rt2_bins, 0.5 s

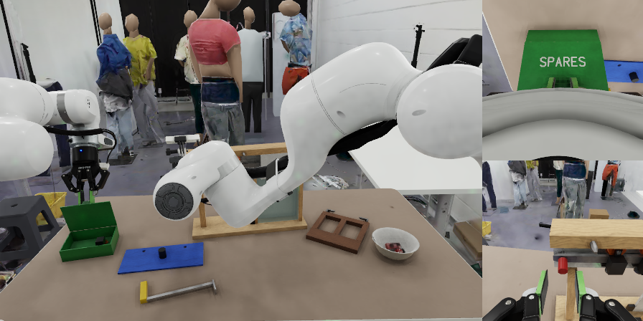R 545 127 222, 96 9 -27, 9 -100 0, 38. L 573 453 138, -55 -9 -83, 16 -99 0, 26. Camera -268 -27 581, 93 1 -37, -1 -100 -4

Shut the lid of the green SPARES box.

0 99 87 126 89 159 148 146 115 126 125 134 91 129 254
